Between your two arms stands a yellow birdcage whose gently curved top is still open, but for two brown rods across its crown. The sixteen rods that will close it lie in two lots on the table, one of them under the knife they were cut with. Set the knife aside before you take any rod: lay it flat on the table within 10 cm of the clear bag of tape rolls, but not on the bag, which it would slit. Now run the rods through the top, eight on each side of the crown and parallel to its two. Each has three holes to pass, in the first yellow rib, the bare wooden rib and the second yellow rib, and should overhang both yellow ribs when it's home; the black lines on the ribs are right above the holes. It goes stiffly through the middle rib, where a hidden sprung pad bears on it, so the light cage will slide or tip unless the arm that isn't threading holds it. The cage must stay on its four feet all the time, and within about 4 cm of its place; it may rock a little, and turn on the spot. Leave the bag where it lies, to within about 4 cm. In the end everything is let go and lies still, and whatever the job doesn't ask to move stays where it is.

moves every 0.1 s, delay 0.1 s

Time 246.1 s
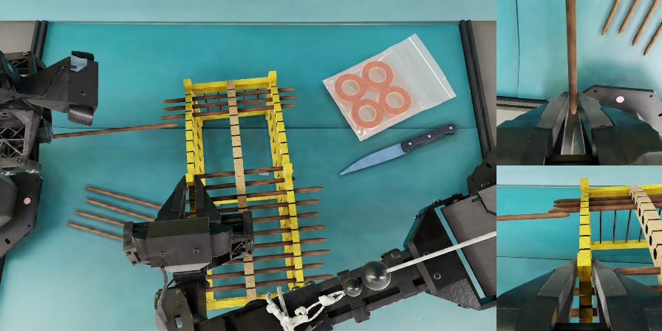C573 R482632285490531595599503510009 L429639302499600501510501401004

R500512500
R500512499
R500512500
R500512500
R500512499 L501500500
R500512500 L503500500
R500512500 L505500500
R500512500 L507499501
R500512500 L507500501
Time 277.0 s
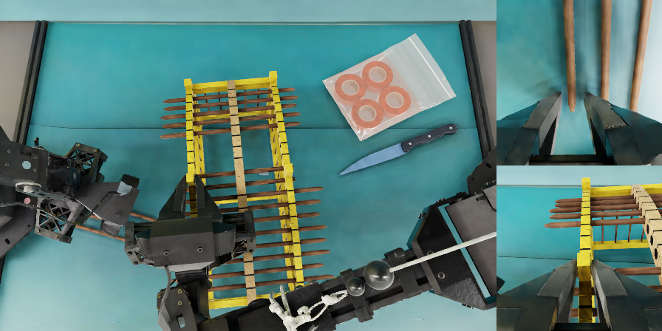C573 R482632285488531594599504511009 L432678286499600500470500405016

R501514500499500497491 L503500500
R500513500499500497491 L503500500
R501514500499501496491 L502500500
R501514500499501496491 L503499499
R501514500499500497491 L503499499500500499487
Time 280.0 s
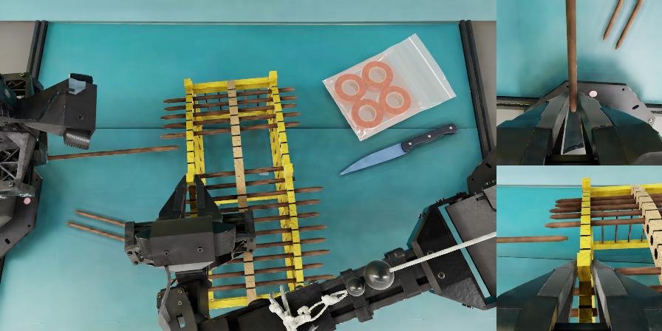C573 R482632285488531594599504511009 L429638294498600496509497400005

R501514500499500496491 L502498501
R501514500499500496491 L502499500
R501514500499501496491
R501514501499501496491
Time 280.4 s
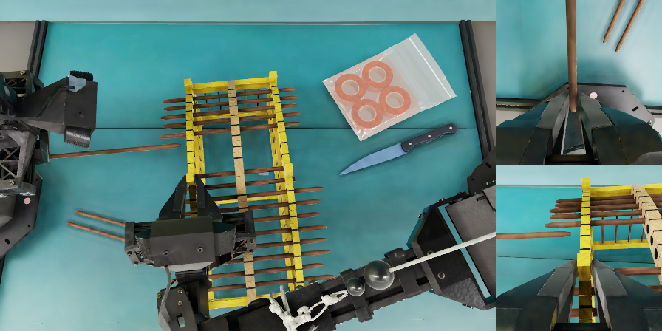C573 R482632285488531594599504511009 L430638294499600497509497400005

R501514501499501496491
R500514500499500497491
R500513500499500497491
R501514500499500496491
R501514501499501496491
R501514500499500496491
R501513500499501497491
R501514500499500496491
R501514500499501496491
R501514500499501496491 L501499500
R501514500499500497491 L504499500
R501514500499500497491 L506499500
R501514500499501496491 L507499501
R501514500499501496491 L507500500
R501514500499500497491 L507500501
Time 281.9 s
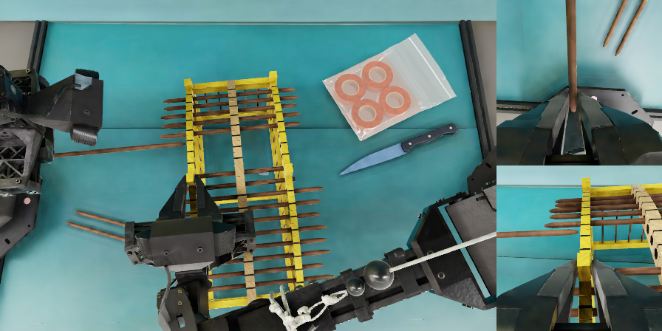C573 R482632285488531594599504511009 L432637294499600497510497401005

R501514500499500496491 L507500500
R501514500499500497491 L507499501
R501514500499501496491 L504499500
R501513500499501497491
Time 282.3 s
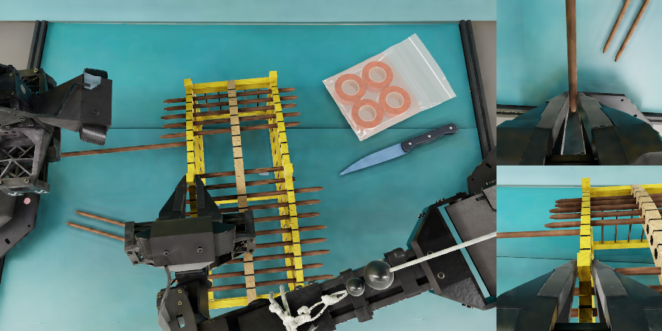C573 R482632285488531594599504511009 L434637295499600497510497401005

R501514500499500496491
R501513500499500497491
R501513500499501497491
R501514500499500496491
R501515500499500496491
R501515500499500496491
R501514500499501496491
R501514500499500496491
R501514500499500496491
R501515500499500496491
R501514500499501496491
R501514500499501497491 L506500500
R501514500499500496491 L513501500
R501514500499500496491 L520501501
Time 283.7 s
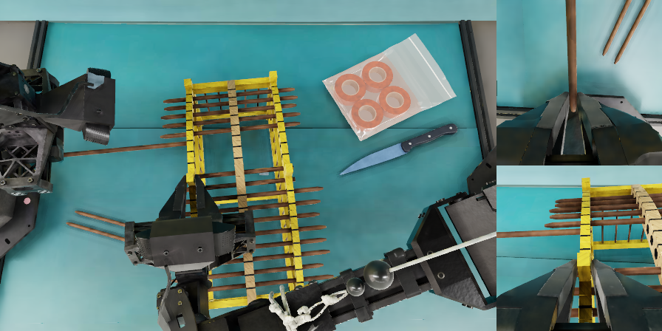C573 R482632285488531594599504511009 L436637295499600497510497401005

R501514500499500497491 L525500502
R501514500499500497491 L526500503
R501513500499501497491 L526500503
R501514500499501496491 L520500502
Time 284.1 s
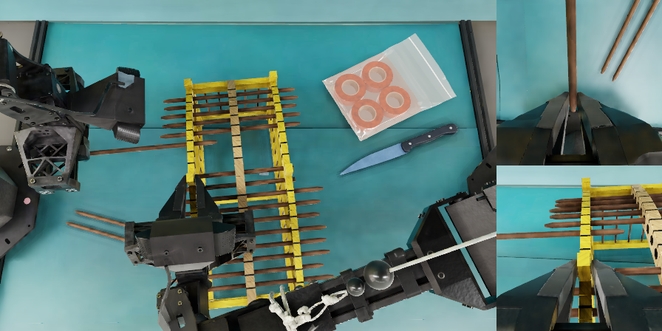C573 R482632285488531594599504511009 L444638295499600497510497401004

R501514500499500496491 L514499501
R501515500499500496491 L511499501
R501514500499501496491 L510500501
R501514500499501496491 L509500501
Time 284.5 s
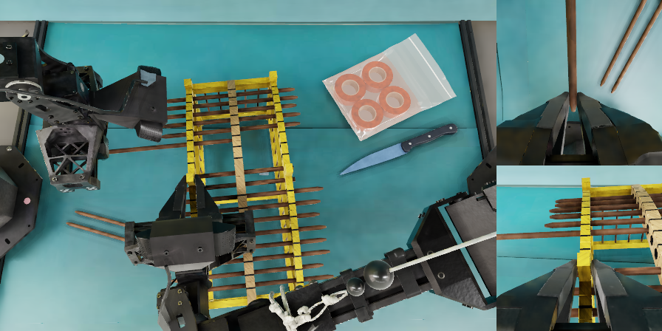C573 R482632285488531594599504511009 L449638296499600497510497401004

R501514500499500496491 L508499501
R501514500499500497491 L505499501
R501514500499500496491 L502499500
R501514500499501496491
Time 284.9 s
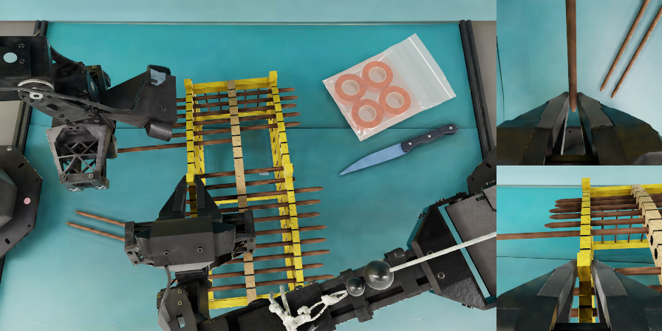C573 R482632285488531594599504511009 L452638296499600497510497401004

R501513500499500497491
R501514500499500497491
R501514500499501496491
R501514500499501497491
R501514500499500496491
R501514500499500496491
R501514500499501497491
R501514501499501496491
R501514500499500496491
R501514500499500496491
R501514500499500496491
R501514500499501497491
R501514500499501496491
R501513500499500496491
R501514500499500496491
R501514500499500497491
R501514500499501496491 L507500501
R501514500499501496491 L513500502
R501514501499501496491 L520500502
R501514500499500496491 L523502502
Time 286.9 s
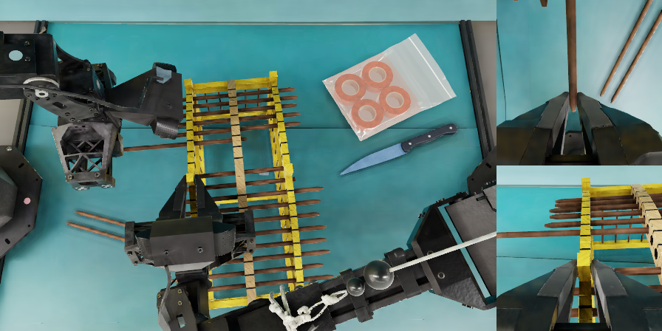C573 R482632285488531594599504511009 L455637296500600497509497400005

R501514500499500497491 L524502502
R501514500499500496491 L524502503
R501514500499500497491 L518503502
R501514500499500497491 L513502501
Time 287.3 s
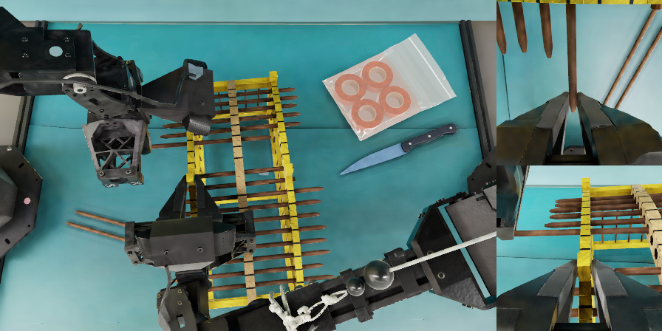C573 R482632285488531594599504511009 L463637297500600497509497400004

R501513500499500497491 L509502501
R501514500499501497491 L509502501
R500514499499500497491 L507503501
R501514500499501496491 L506503500
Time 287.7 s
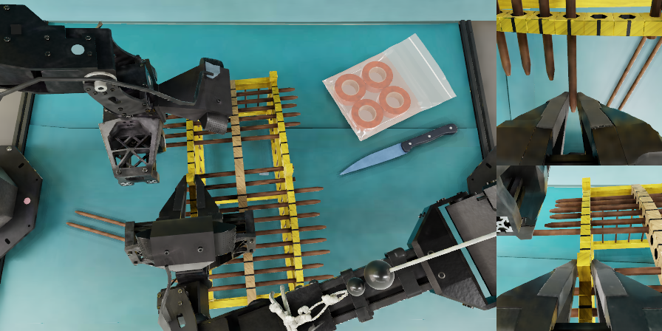C573 R482632285488531594599504511009 L468637298500600497509497400004

R501514500500500496491 L503502500
R501514500499500496491
R500514499499500497491 L498502499
R501514500499500496491 L498501500
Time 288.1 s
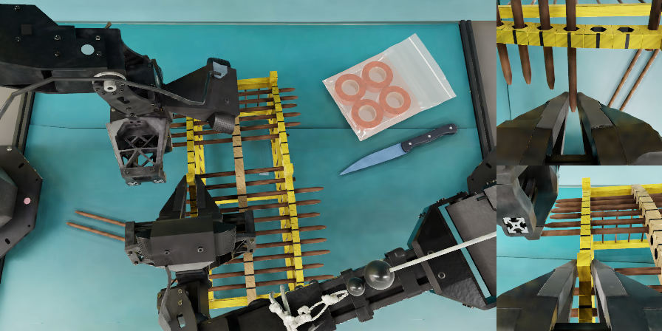C573 R482632285488531594599504511009 L469637298500600497509497400004

R501514500499500496491 L497502500
R501513500499500497491 L498501500
R500514499499500497491
R501514501500501496491 L498502500
R501514500499500496491
R501514500499500496491
R501514500500500496491
R501514500499500496491
R501514500499501497491
R501514500499500496491 L506501501
R501514499499500496491 L514501502500500499497
R501514500499500496491 L519500502
R501514500499501496491 L522499502
R501514500499501496491 L517499502
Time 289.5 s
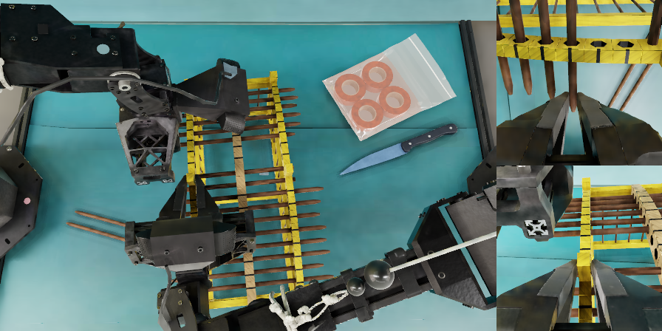C573 R482632285488531594599504511009 L472638298499600497510497401004

R500514500500500496491 L511499501
R500514500499500497491 L506499501500500498514
R500515500500500496491 L505499501500500498508
R500513500499500496491 L505499500
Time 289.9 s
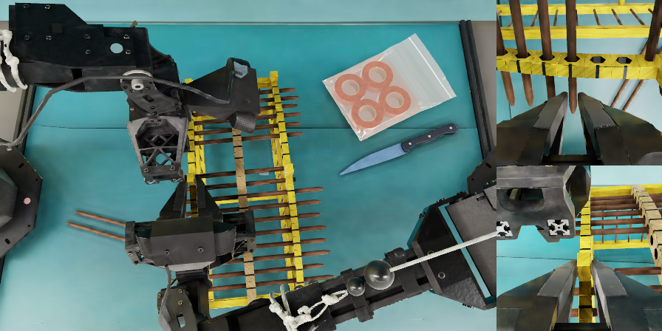C573 R482632285489531594599504510009 L474638298499600496510496401010

R500514501499500496491 L504497501
R500514500500500496491 L495492500
R500513500499500496491 L488487499
R500513500499500496491 L464488497
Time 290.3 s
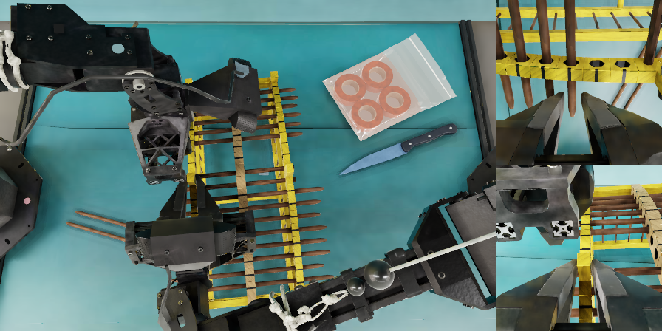C573 R482632285489531594599504510009 L474638298500600496510496401012

R500514500499500497491 L443490495
R501514500499500497491 L429501490501503499500
R501514500500500496491 L425511486501506499500
R500513500499500497491 L430527477502515499500
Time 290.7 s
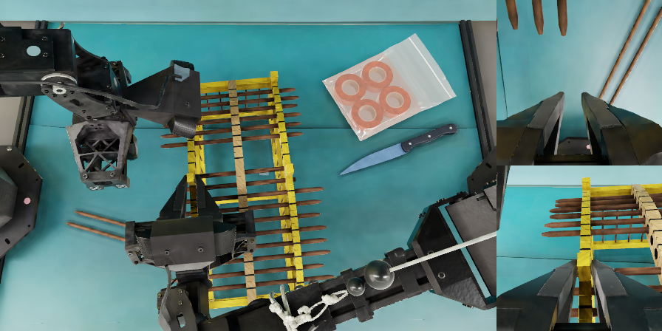C573 R482632285489531594599504511009 L456635295501600497507496400012

R500514500499500496491 L437539468503522499500
R500514500500500496491 L448545467503524499505
R500514500499500496491 L456544471503523499505
R500515500500500496491 L468543482502514500500
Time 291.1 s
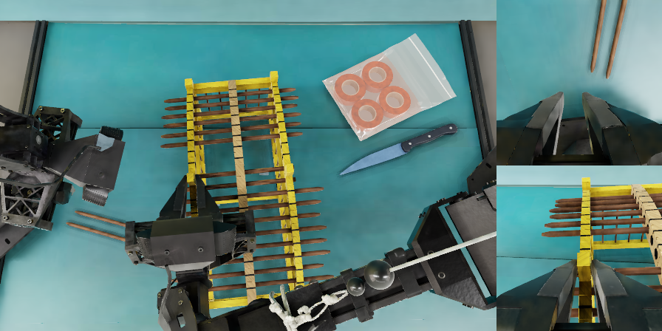C573 R482632285489531594599504511009 L436647285504600499483500401015

R501514500500500496491 L478541489501508501500
R500513500499500497491 L487540496501503502500
R500513500499500497491 L491541499
R500514501500500496491 L493542500
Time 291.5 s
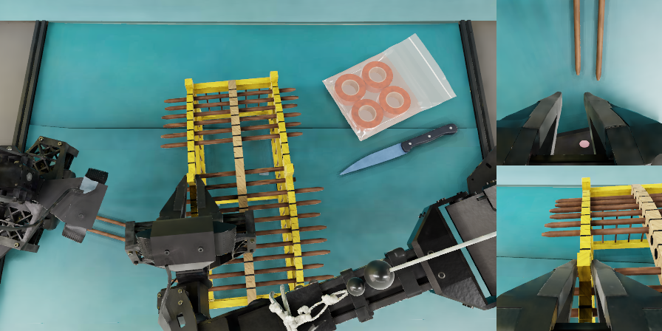C573 R482632285489531594599504511009 L431660281505600500473501404016

R500514500500500496491 L493543500
R500513500499500496491 L494535500
R500514500499500496491 L493528500
R500514500500500496491 L493517501
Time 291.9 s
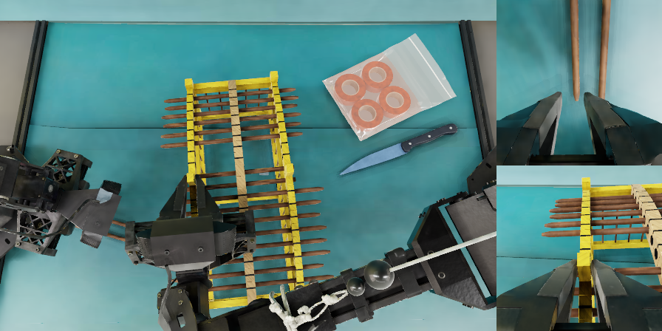C573 R482632285489531594599504511009 L431671281505600500473501404016

R500514501499501496491 L492510501
R500513499499500497491 L492506501
R500514500499500496491 L491505501
R500514500500500497491 L491505501
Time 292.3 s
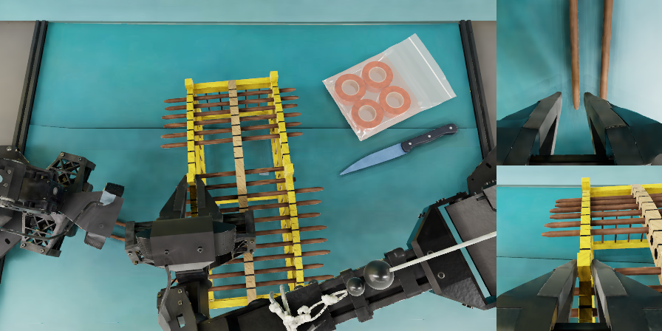C573 R482632285489531594599504510009 L431673281505600500473501404016

R501514500499500497491 L491505501
R500514499499500496491 L493504501
R500514500499500497491 L497502500
R501514500499500496491
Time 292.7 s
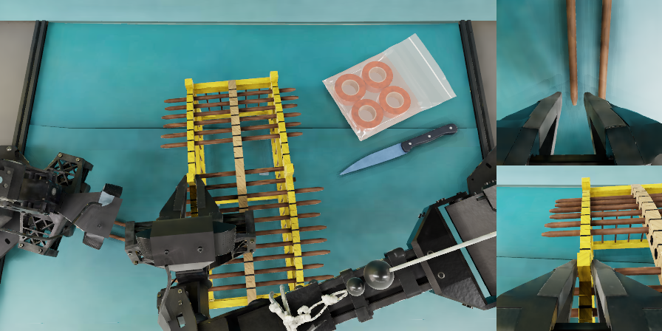C573 R482632285489531594599504510009 L429674281503600500473501404016

R500514500499500497491
R501513500499500497491
R500514500499500497491
R500513500499500497491
R500514500499500497491
R501514500500500496491
R501514500500500496491 L501504500
R500514500499500497491 L501509499500500502500
R500514500499500496491 L501508500
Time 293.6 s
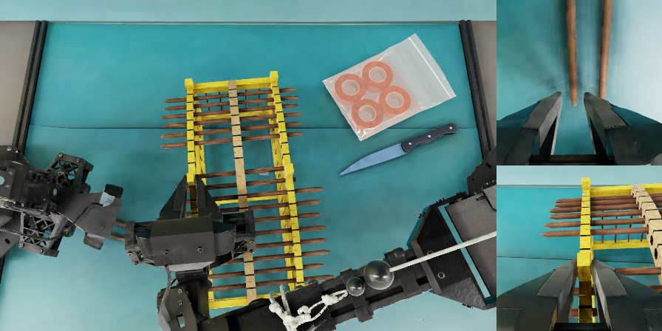C573 R482632285489531594599504510009 L429676281502600500473501404016

R500514500499500497491 L501506499
R501514500500500496491 L503503499500500501500
R500514500499500497491 L502502499
R500513499499500497491 L503500499500500500496
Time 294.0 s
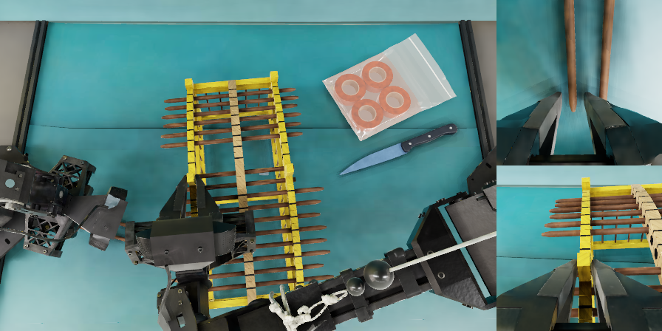C573 R482632285489531594599504510009 L428678281500600500473500404016

R500514499499500497491 L504500500
R501515500499500496491 L503500500
R501514500500500496491 L504500500
R500513500499500497491 L503500500
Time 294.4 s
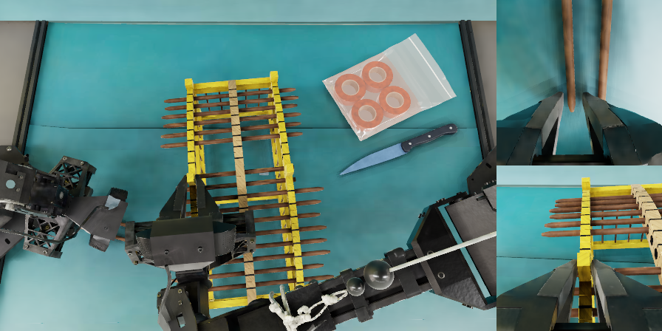C573 R482632285489531594599504510009 L428678281499600500473500404014

R500513500499500497491 L504500500
R501514500500500496491 L504500500500500499487
R501515500499500496491 L504500500500500499487
R500514500499500496491 L503500501
R500513500499500497491 L503500500
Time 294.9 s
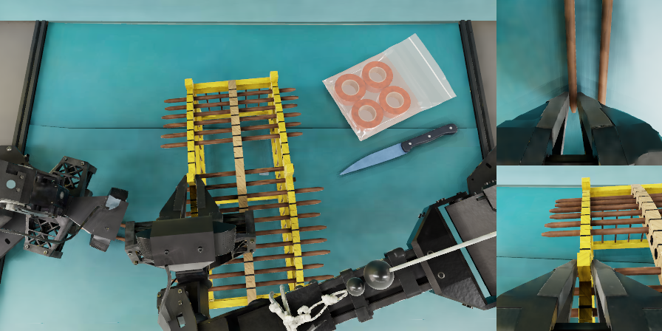C573 R482632285489531594599504510009 L429678281500600500473500404004

R500515500499500497491 L503499500
R500514500499500496491 L502500500
R500514499499500497491 L502500500
R501514500500500496491 L501491501
R501514500500500496491 L501482502
R500514500499500497491 L501463505499497499497
R500514500499500497491 L500449508499495499497
R501514500500500496491 L497434513497485499497
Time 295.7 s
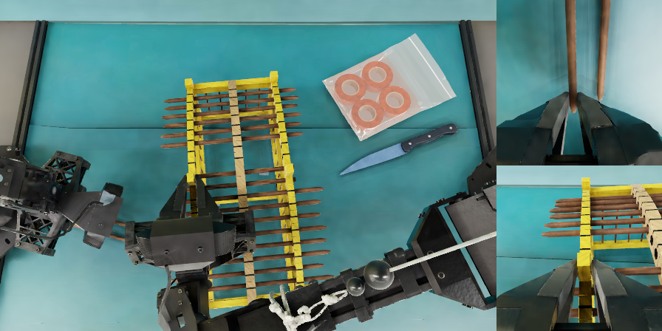C573 R482632285489531594599504510009 L427671282498600500474500403004

R500514500499500497491 L494426516496478499497
R500514500499500497491 L494430516495476499497
R500514500499500497491 L494437514495478499497
R500514500499500497491 L505454511497485499497
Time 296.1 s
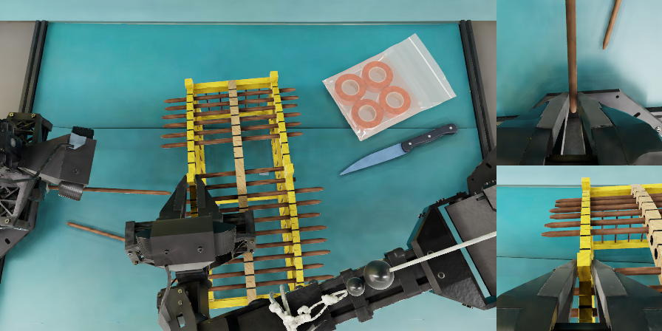C573 R482632285489531594599504510009 L425648287498600496498496400004

R501514500500500496491 L516467509499491498497
R500514499499500497491 L520480506499496498497
R500514500499500496491 L520488504
R500513500499500497491 L514492504
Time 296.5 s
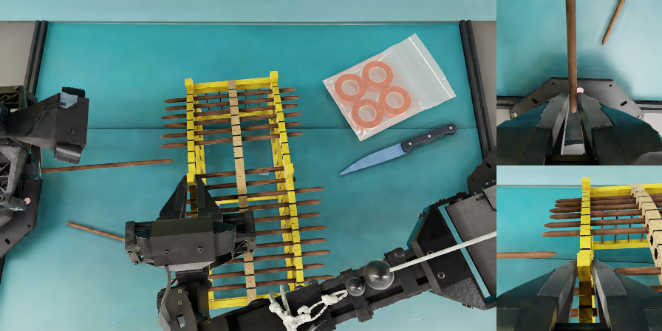C573 R482632285489531594599504510009 L428639289499600494509494401004

R500514499499500497491 L508494502
R501514500500500496491 L505495502
R501514500500500496491 L504496501
R500514500499500497491 L505495501
R501514500500500496491 L504496501
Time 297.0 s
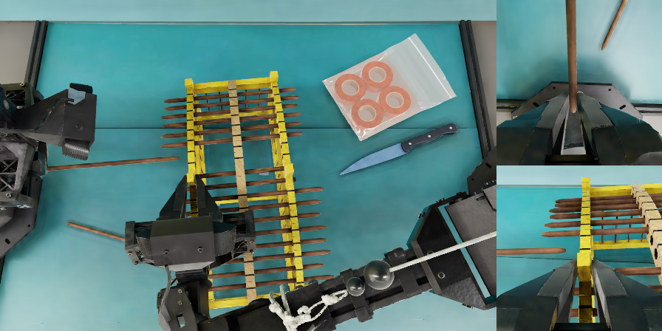C573 R482632285489531594599504510009 L430638290499600494509494401005

R500514500499500496491 L503497501
R501514500500500496491 L502498501
R501514500500500496491 L501498500
R500514500499500497491
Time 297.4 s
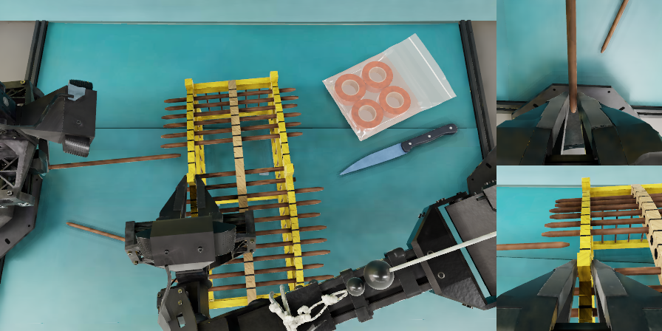C573 R482632285489531594599504510009 L431637290500600494510494401005

R500514500499500496491
R500513500499500497491
R501514500500500496491
R500514500499500497491 L502500501
R501514500500500496491 L505499501
R501514500500500496491 L506500501
R500513500499500497491 L507500501
R500513500499500497491 L508500500
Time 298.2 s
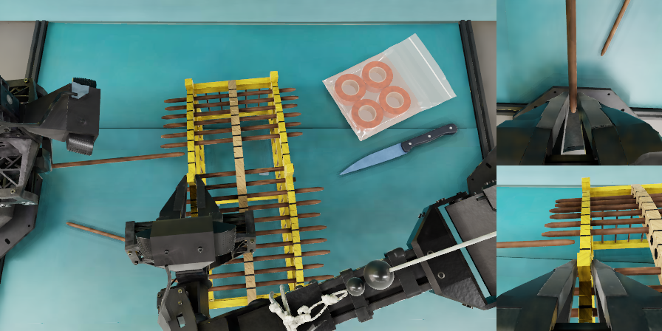C573 R482632285489531594599504510009 L432637290500600494510494401005

R500514500499500497491 L508501500
R501514500499500496491 L507501500
R500515500500500496491 L507500500
R500514500499500497491 L504500500
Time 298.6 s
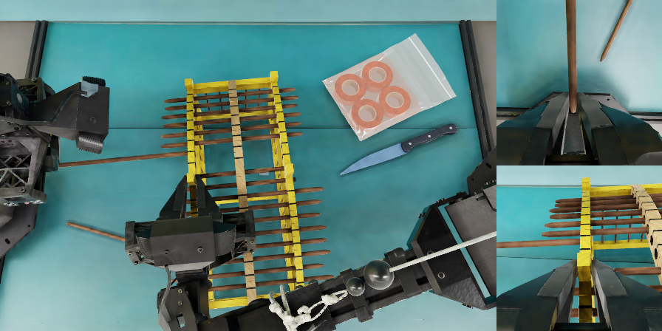C573 R482632285489531594599504510009 L435637291500600493510493401005

R500514500499500496491 L502501499
R500514499499500497491 L502500499
R500514500499500497491
R500513500499500497491
R500513500499500497491
R500514500499500497491
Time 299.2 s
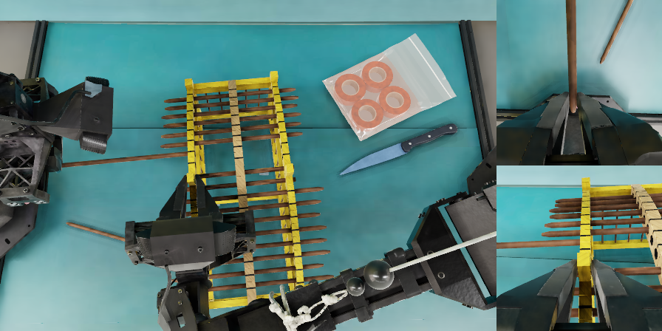C573 R482632285489531594599504510009 L436637291500600493510493401005

R501513500499500496491
R500514500499500496491
R501514500500500496491
R500513500499500497491
R500514500499500496491
R500514500500500497491
R500515500499500496491
R500513500499500497491
R501515500500500496491
R500514500499500497491
R500514500499500496491 L506500501
R501515500499500496491 L513500501
R500514500499500497491 L520500502500501500497
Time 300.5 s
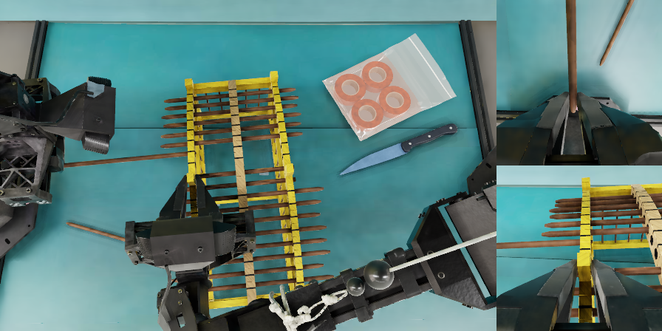C573 R482632285489531594599504510009 L437637291500600493510493401005

R501514500500500496491 L524500502
R500514500499500497491 L525500503
R500514500499500496491 L525500502
R500514500499500497491 L520500502
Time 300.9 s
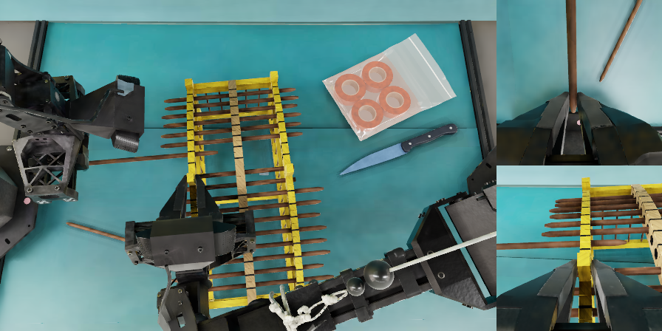C573 R482632285489531594599504510009 L445637291500600493509493401005

R501514500500500496491 L515499501
R500514500499500497491 L511499500
R500514500499500497491 L510500501
R501515500499500496491 L509500500
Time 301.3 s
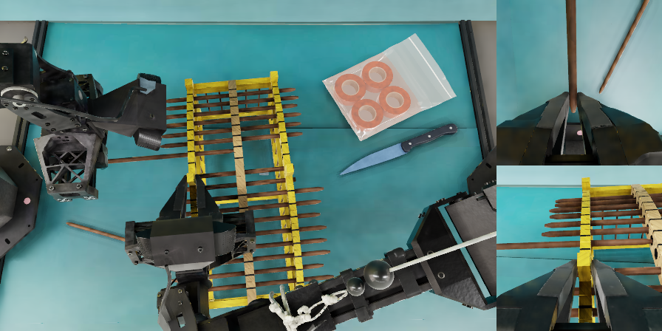C573 R482632285489531594599504510009 L450637292500600494509494401005

R500514500499500496491 L508499500
R501514501500500496491 L506499500
R501514500499500497491 L503500500
R500513500499500497491
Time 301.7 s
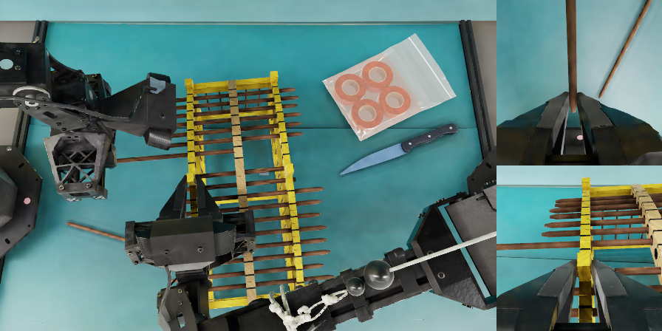C573 R482632285489531594599504510009 L452637292500600494509494401005

R500513500499500497491
R500514500499500496491
R500514500499500497491
R500514500499500496491
R500514499499500496491
R501515500499500496491
R500514500499500497491
R501514500500500496491
R500514500499500496491
R500514500499500497491
R501514500500500496491
R500514500499500497491 L506499501
R500513500499500497491 L513499501
R500514500499500497491 L520499502
R500514499499500497491 L524499502500500501497
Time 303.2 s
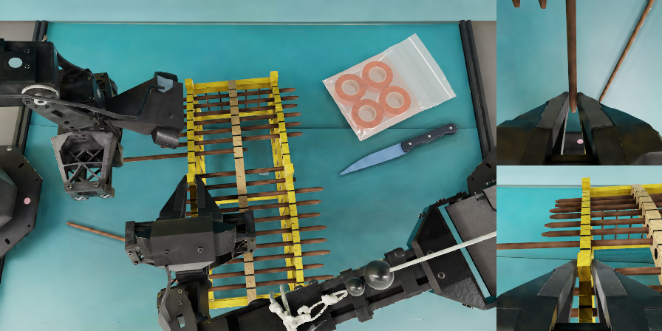C573 R482632285489531594599504510009 L455637292500600494509494401005

R500514500499500496491 L525499502
R500513500499500497491 L524499502
R501514501499500497491 L518500501
R500514500499500497491 L513499501
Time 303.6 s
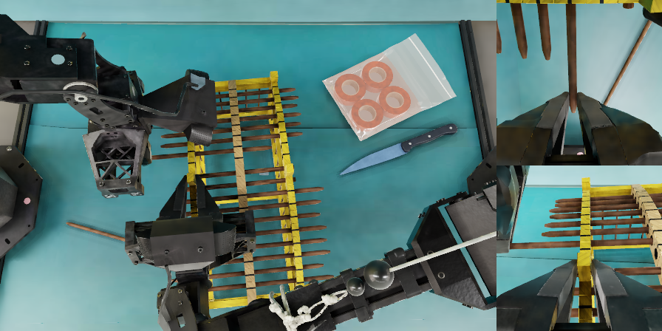C573 R482632285489531594599504510009 L464637293500600493509493401005

R500513499499500497491 L510500501
R501514500499500497491 L509499501
R500514500499500497491 L507499501
R500513500499500497491 L507499501
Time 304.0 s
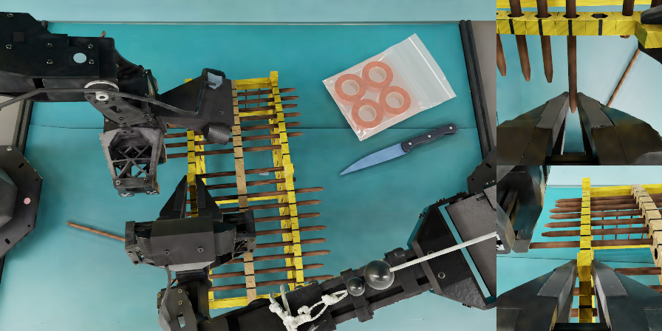C573 R482632285489531594599504510009 L468637293500600493509493401004

R500513500499500497491 L504499500
R500514500500500496491
R500513500499500496491
R500513500499500497491
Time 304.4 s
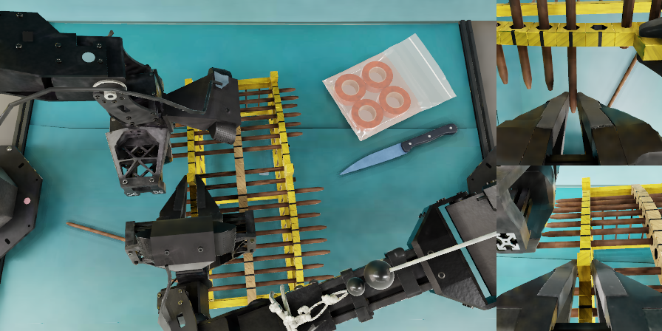C573 R482632285489531594599504510009 L469637294500600493509493401004

R501515500500500496491
R500513500499500497491
R500513500499500496491
R501514500499500496491
R500514500499500496491
R500514500499500497491
R500514501499501496491
R500515500499500496491
R500514500499500497491
R500514500499500497491 L503500500
R501514500500500496491 L508499501
R501514500499500496491 L514499501
R500514500499500497491 L517500501
R500514500499500496491 L515500501
